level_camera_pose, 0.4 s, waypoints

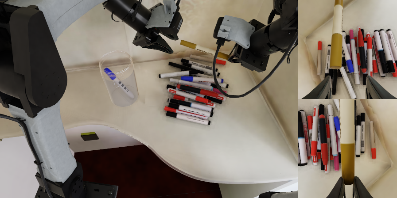R 194 398 387, -29 85 45, 37 -33 87, 12. L 38 383 432, 71 70 -6, -37 31 -88, 39. Camera 600, -5 83 55, 100 6 0
R549599347471585545537467587012 L509596358571570494463531412039

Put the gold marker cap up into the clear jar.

R548596343469583546536465587000 L515592355580559491465535413040
